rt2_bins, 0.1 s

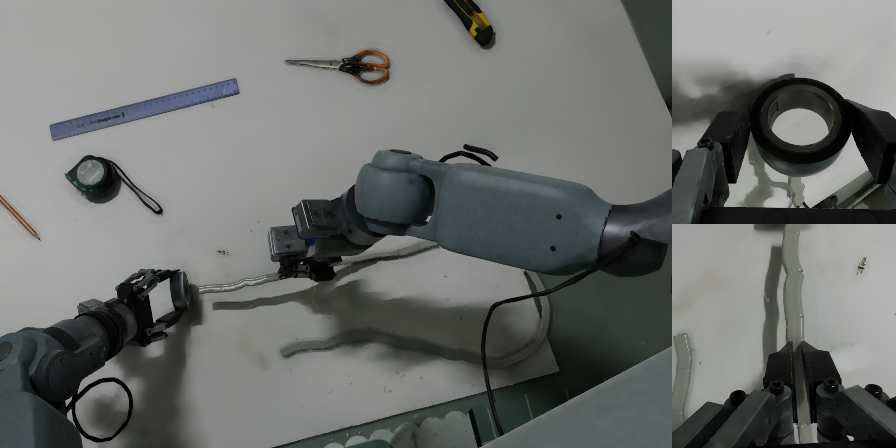R 411 19 58, 11 50 -86, 97 -23 0, 6. L 463 170 29, 27 -60 -75, 83 -26 50, 58. Camera 121 72 1194, 27 -13 -95, -44 -90 0

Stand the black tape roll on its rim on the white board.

0 129 135 127 128 128 128 255 128 128 128 128 128 128 140
